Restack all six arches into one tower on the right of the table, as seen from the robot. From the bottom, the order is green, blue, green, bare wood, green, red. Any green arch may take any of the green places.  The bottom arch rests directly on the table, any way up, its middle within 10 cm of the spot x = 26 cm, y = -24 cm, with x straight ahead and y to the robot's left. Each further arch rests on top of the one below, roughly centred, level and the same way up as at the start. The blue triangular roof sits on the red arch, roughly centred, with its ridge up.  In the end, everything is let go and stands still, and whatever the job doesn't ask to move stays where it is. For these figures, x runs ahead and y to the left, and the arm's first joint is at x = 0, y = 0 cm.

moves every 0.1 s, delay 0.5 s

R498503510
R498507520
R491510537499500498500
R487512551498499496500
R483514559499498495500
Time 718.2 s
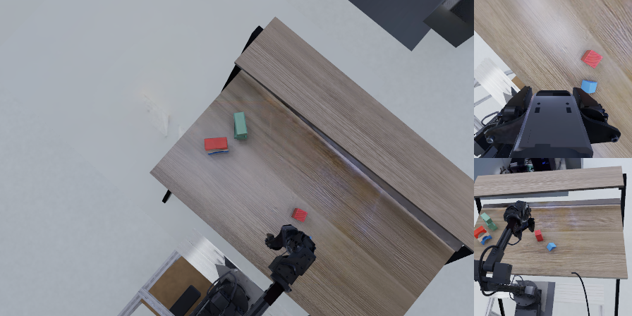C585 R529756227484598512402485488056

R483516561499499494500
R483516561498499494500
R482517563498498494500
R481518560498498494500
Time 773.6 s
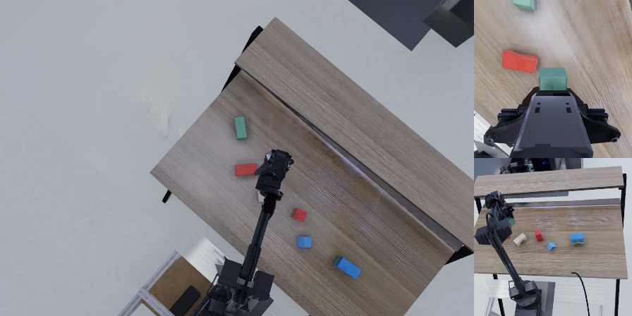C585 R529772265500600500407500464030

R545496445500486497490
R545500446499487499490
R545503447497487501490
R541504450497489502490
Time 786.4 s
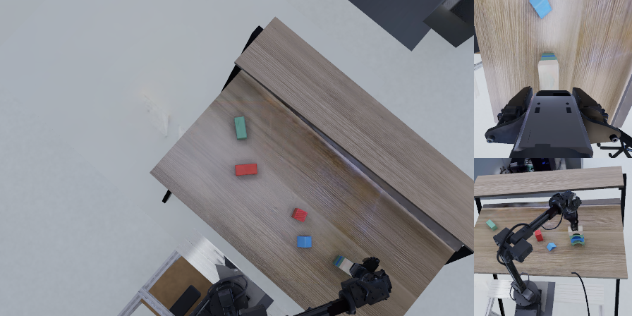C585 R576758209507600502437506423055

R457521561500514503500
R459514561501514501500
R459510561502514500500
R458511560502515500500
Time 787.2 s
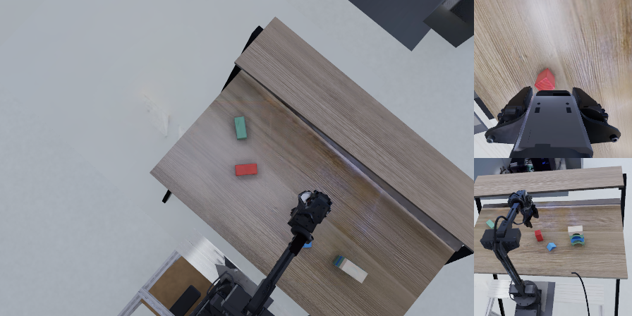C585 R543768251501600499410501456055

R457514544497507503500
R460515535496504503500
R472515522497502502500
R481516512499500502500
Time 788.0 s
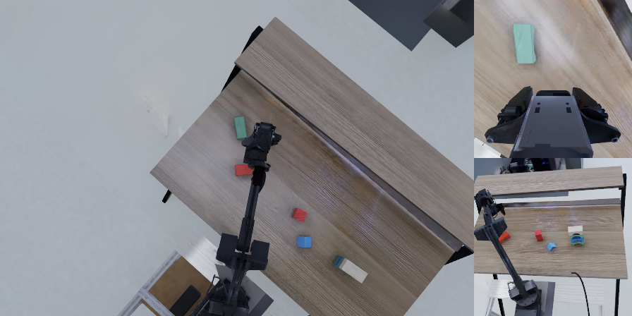C585 R515777290502600504401503484055

R498499499
R498499499
R498499499
R498499499
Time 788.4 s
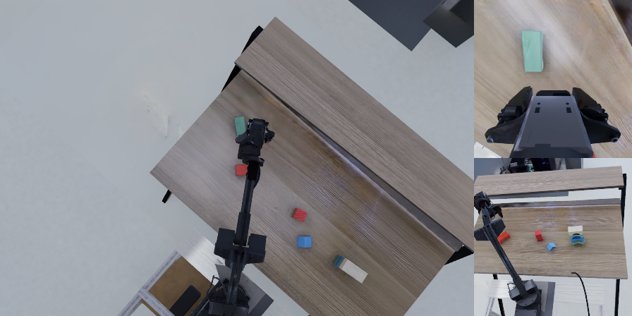C585 R514779290502600502401502484055

R498500499
R498499499
hold
hold
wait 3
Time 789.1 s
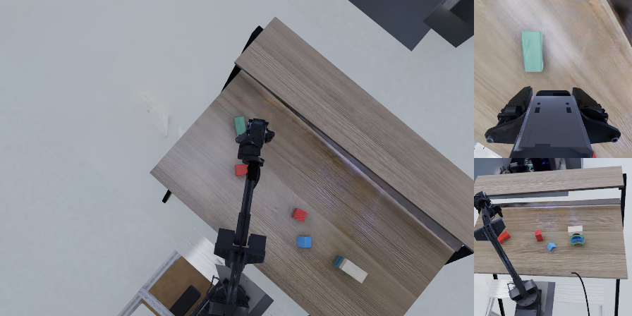C585 R514779290502600502401502485055

hold
R495506504498500501500
R492512508496500501500
R486516518497500501500
R480520524497500501500
R479524522497499501500
R482528516497498500500
R488533505497499500500
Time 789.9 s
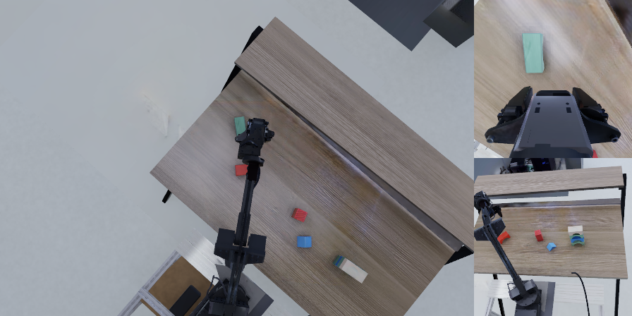C585 R514779292501600504401501487055

R492535498497499500500
R493525497
R494517501500498500500
R498505503502498499460
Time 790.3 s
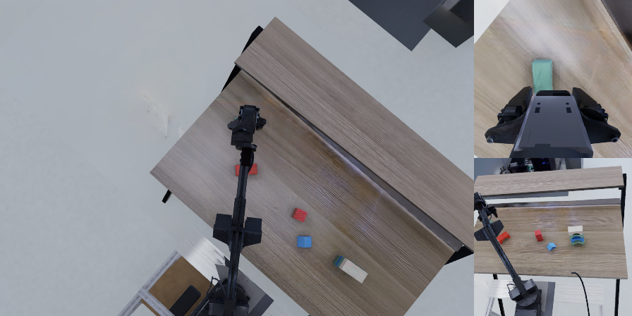C585 R507786301500600503401500487055

R502495505503499499460
R502496504503500499460
R502499503502499499472
R502500503502499499472
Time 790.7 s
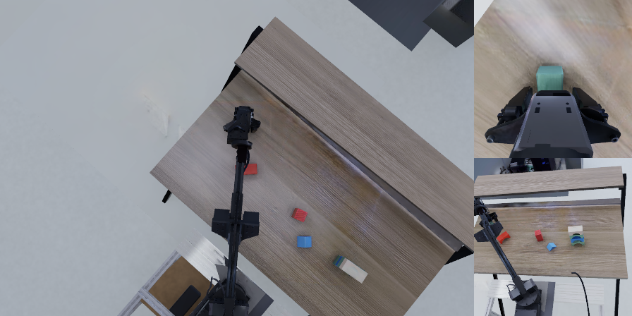C585 R505794299500600498401499487055

R502500503502499499472
R501500503
R501500503
R501500503
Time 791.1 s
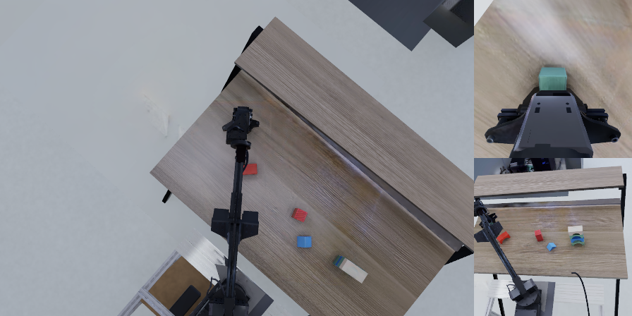C585 R505795300500600498401499487029

R501500503
R501500503
R502500503
R502500503
R501500503
R501500503
R501500503
R501500503
R501500503
R501500503
R502500503
R502500503
R501500503
R501500503
R501500503
R502500503
R501500503
R501500503
R500500503
R501500502
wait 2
R499481503503499500490
R499461505505497500490
R512455489503495500490
R527457472500495500490
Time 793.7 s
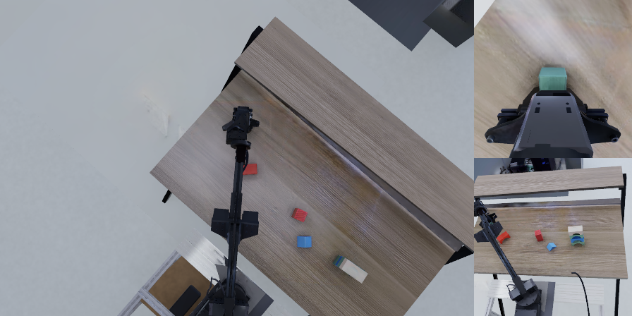C585 R505795300500600499401500487029

R535465455498493499490
R541472449499492499490
R545476447501491499490
R543479447501490498490
R542482446500489498490
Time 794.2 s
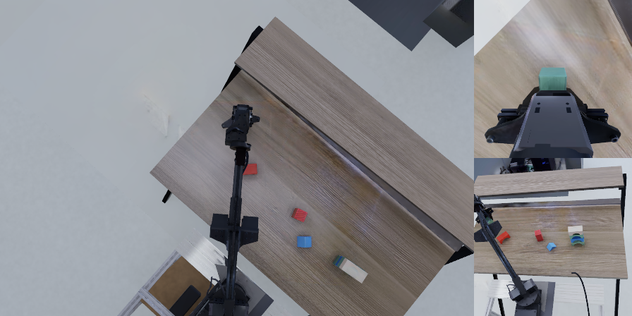C585 R505781298500600505402501478029

R542484446500488499490
R542485446501488499490
R543485445501489498490
R541486444499489499490
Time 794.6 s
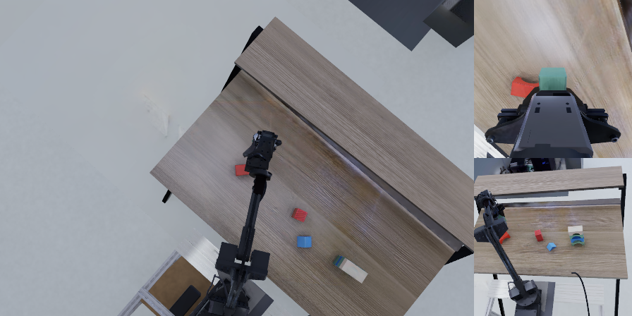C585 R522773277500600502407501463029

R540486441497488500490
R540486441497489500490
R539486440498490500490
R538484442497490500490
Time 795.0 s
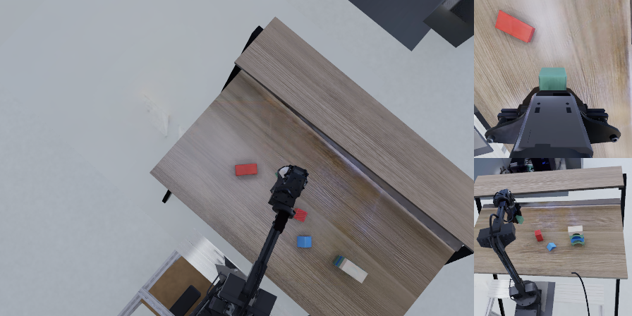C585 R538767256501600502417502445029

R539480443497491500490
R536491447496492503490
R534502450496493506490
R527504456496495507490
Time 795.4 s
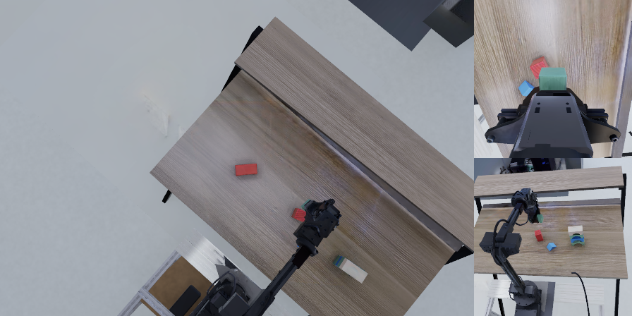C585 R555762236505600505430507429029

R523502461497498506490
R512511472497499504490
R505522479498500504490
R500522488498500504490
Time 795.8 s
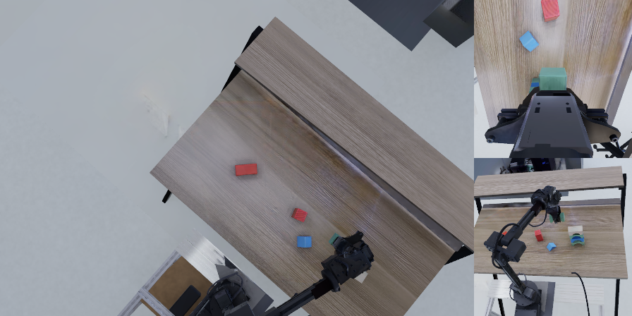C585 R569757219506600504441507420029

R500518492
R499506497500500500490
R498498500
R499497500
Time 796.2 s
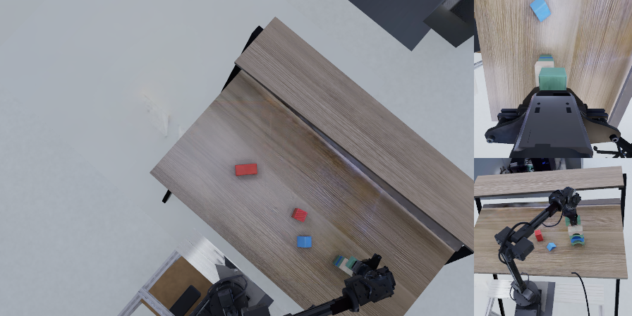C585 R577760206501600501444501417029

hold
hold
hold
R501506498
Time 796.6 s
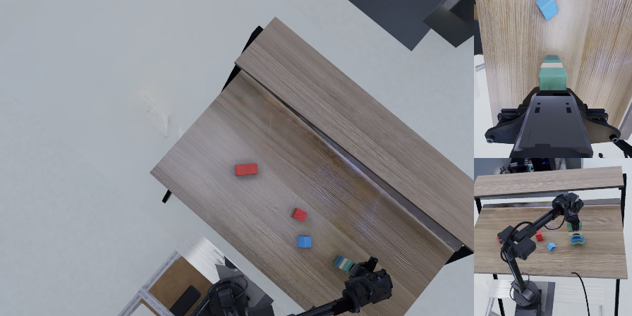C585 R577764205499600500443500418029

R502511498499500501490
R502509498499500501514
R501506498500500501514
R500504498500500501512
R500504499
R501504499
R500504499
R500504499
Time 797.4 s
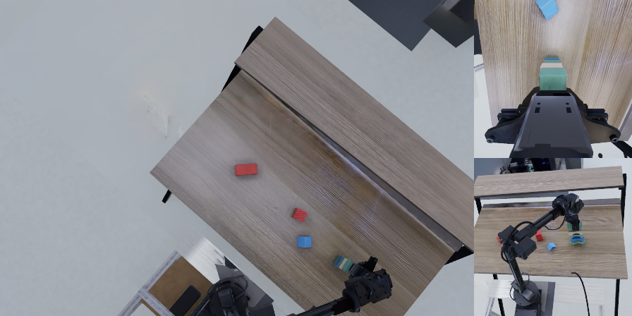C585 R577765205499600500443500418040

R501483499500500497515
R502463499501500494515
R496458505501498496509
R489459510500496499500
R476480521499494502500
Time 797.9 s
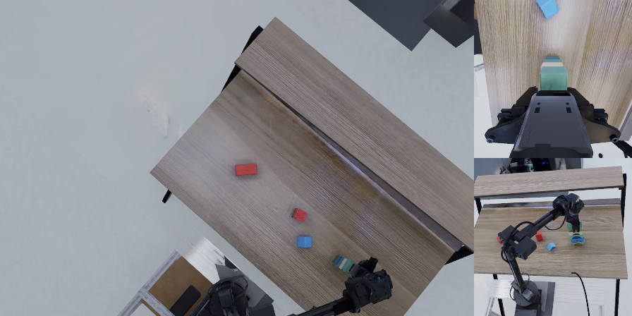C585 R577765205499600500443500418041

R465497530499494503500
R455509539499489503500
R452516543500485502500
R452519546500483501500
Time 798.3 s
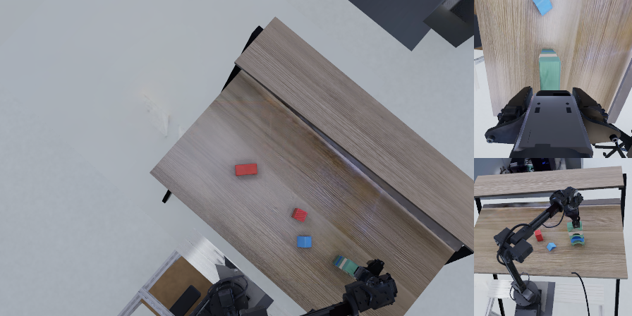C585 R578752205507600502444506418055

R454521547501482500500
R454530546499482503500
R454537544496483505500
R454533544497483503500
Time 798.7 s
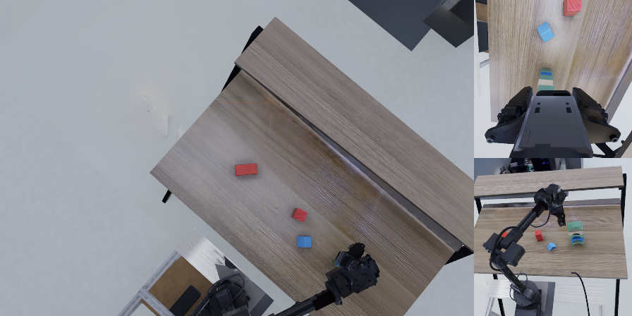C585 R563754218503600501456502410055

R454530543498484502500
R455523546500485501500
R456520549501486500500
R460518543501489500500
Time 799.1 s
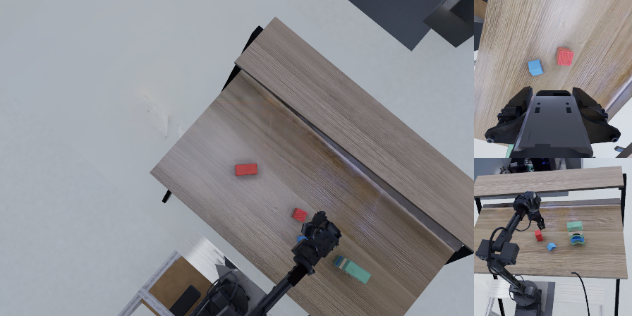C585 R546763235502600501479502402055

R464517535501491501500
R475519518500495501500
R483521506498497501500
R493510500
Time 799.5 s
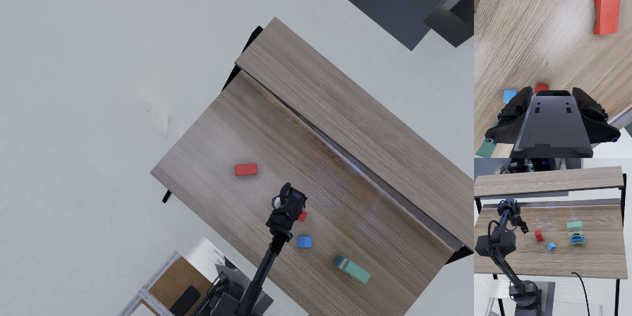C585 R531772250501600499497499400055

R500501498500501501500
R501499499
hold
hold
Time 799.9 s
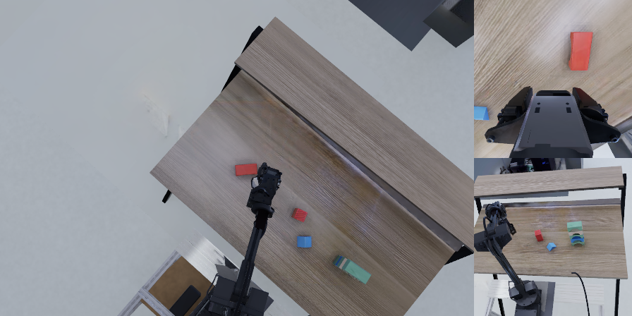C585 R520778261501600501509501400055

hold
hold
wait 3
R496503508
R493506516501501500500
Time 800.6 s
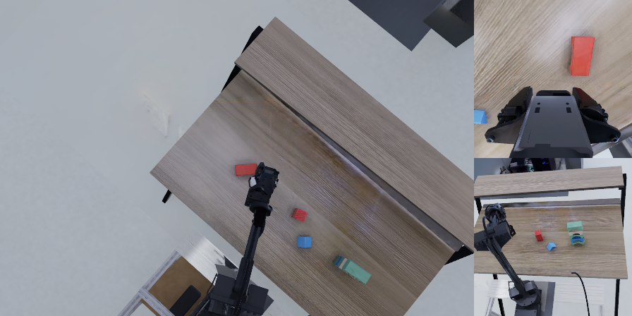C585 R519779261501600500510499400055

R484510523
R475516527501501500500
R476521523
R481524517
R488528505498499500500
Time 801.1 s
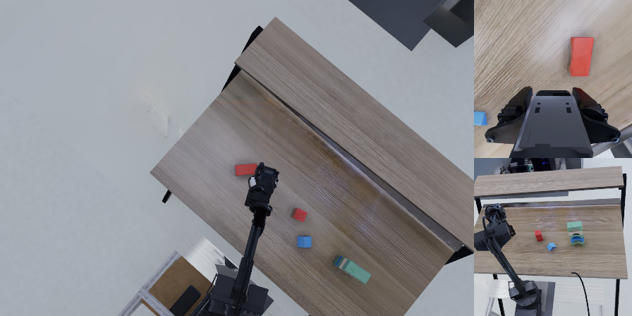C585 R519780262501600500508500400055

R492530496496499501500
R494522496497499501500
R494516497
R498504500500499500460
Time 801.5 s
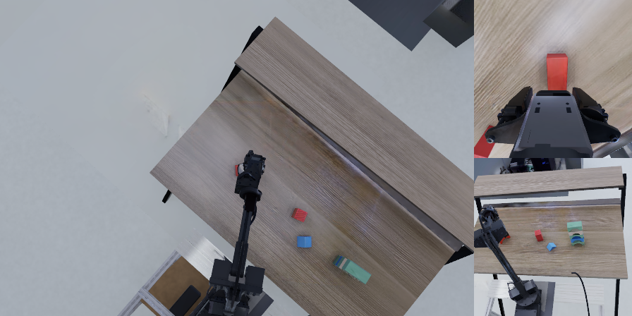C585 R511787271501600502507502400055

R501496500500500499460
R501496500500500499460
R501499500500500500472
R501500499499500500472
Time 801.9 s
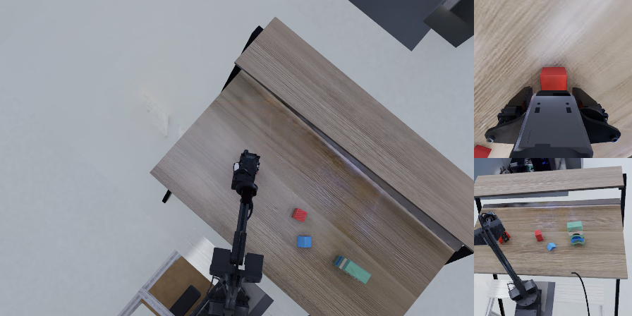C585 R509794271500600500508500400055

R500499500500500500472
hold
hold
R501482503502501499490
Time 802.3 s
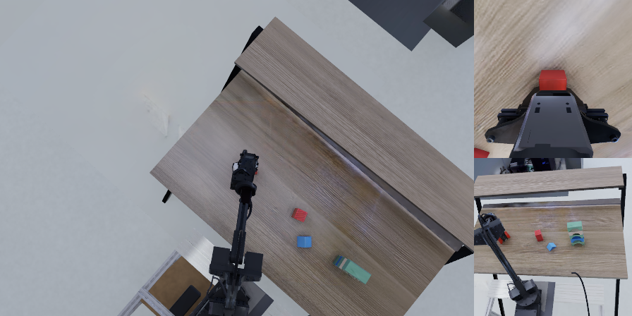C585 R508795271500600500508500400029

R502463506504502499490
R514453490502504500490
R525450471498506500490
R535454459497509500490
R545460452497512500490
R547466449497514500490
R548469447497514499490
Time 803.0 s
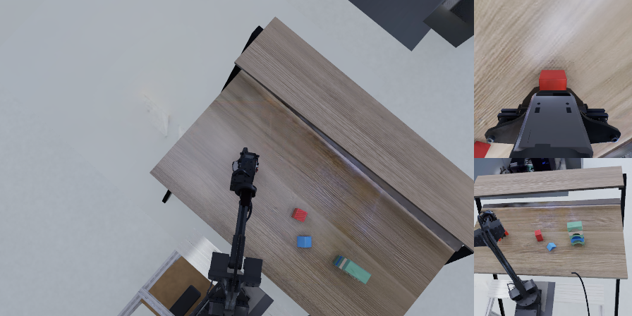C585 R509785272501600506507506400029

R548473446497515500490
R547476446497516500490
R549474446498516500490
R551471448498516499490
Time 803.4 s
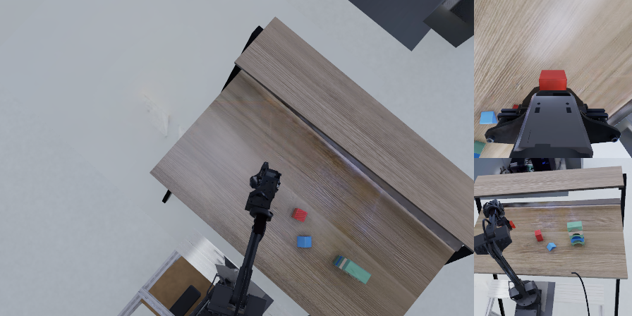C585 R525769257502600506491506401029

R551479449496516502490
R549488449494514505490
R545489450495512505490
R543487452496511504490
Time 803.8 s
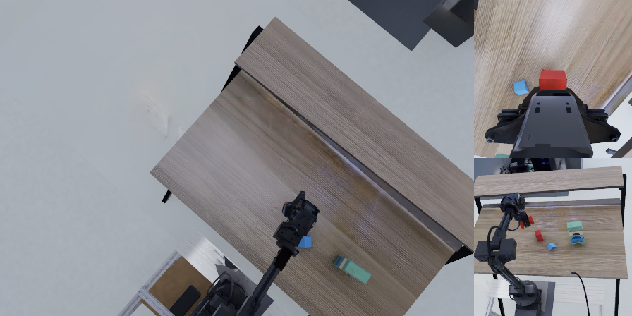C585 R543760238503600504471505404029

R537489456497509503490
R532495461497507503490
R519512471497505504490
R509526479497504503490
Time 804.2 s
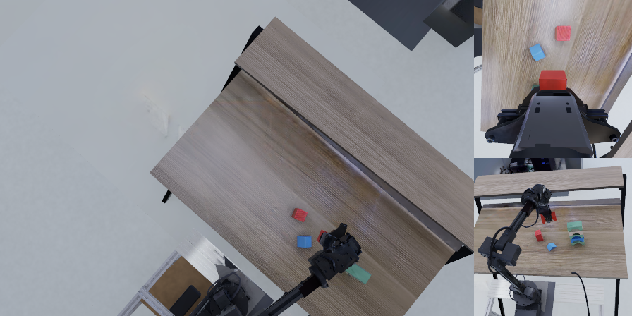C585 R563752221503600503454504411029

R503524487497502502490
R502517492
R500505496499499500490
R499497499500499499490
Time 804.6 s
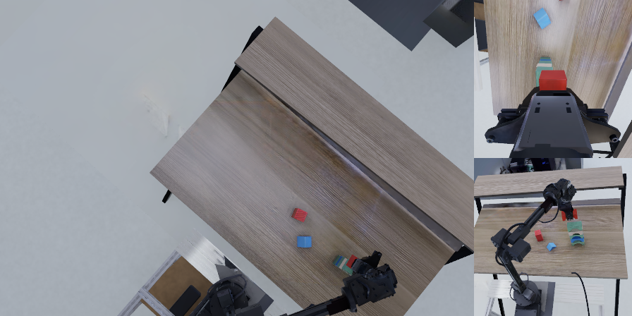C585 R577750208502600502445503417029

R500496500
hold
hold
hold
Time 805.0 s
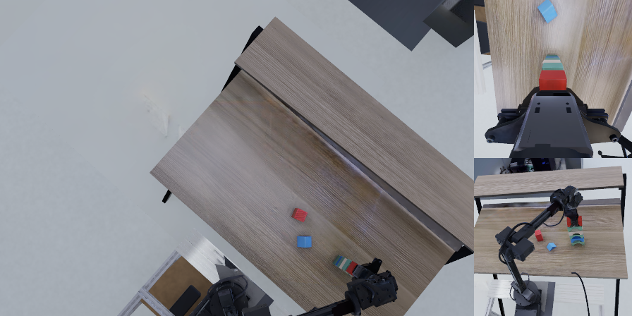C585 R577757205499600500443500418029

R501505498499500501490
R502511497
R502509497499500501514
R501504498499500501514
R501503498499500501512
R501503498
R501502498
R500502498
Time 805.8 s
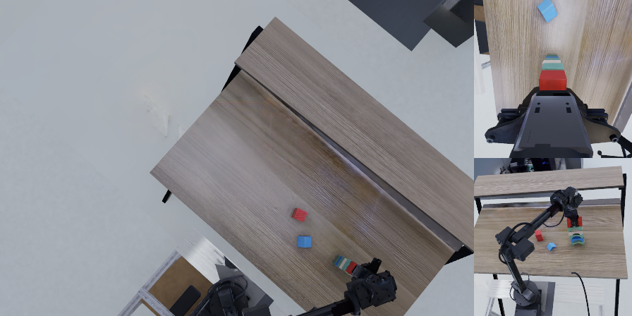C585 R577757205500600500443500418030

R500502498
R500484498500500498514
R500465498501500495514
R496456501500497496508
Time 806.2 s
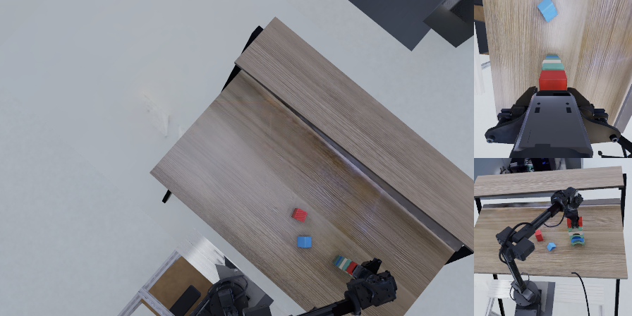C585 R577758205500600500443500418041

R489450503499494499500
R479471505499492502500
R470491506498491504500
R461512509498486504500
R456525513498481502500
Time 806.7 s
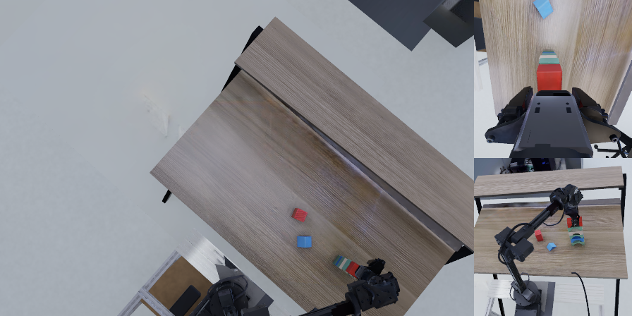C585 R578749205506600502444505418055

R461539512499478500500
R468548511499476499500
R475561507498478503500
R482568505496479505500
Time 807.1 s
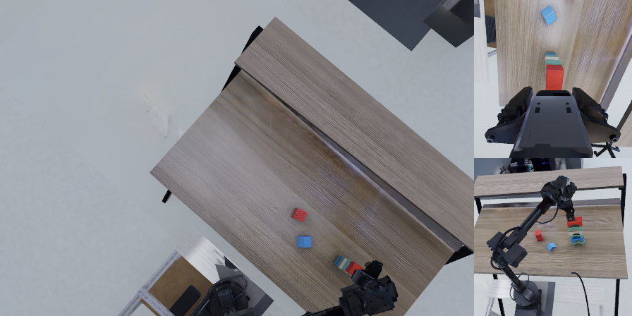C585 R569743207503600501454502411055

R488559503497484504500
R491548502498488504500
R495530502499492502500
R496521502498495501500
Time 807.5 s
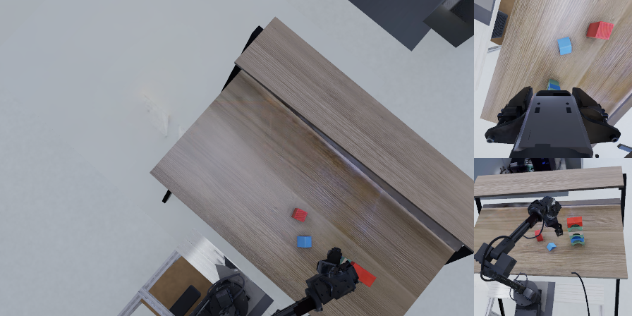C585 R556762211503600501484502401055

R499508501500498500500
R500500499500500500500
R501498499
hold
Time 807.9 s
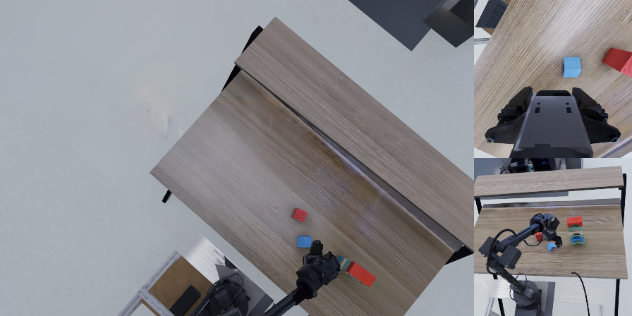C585 R552781212500600500500500400055

hold
hold
R498508503499501501500
R497514506499502501500
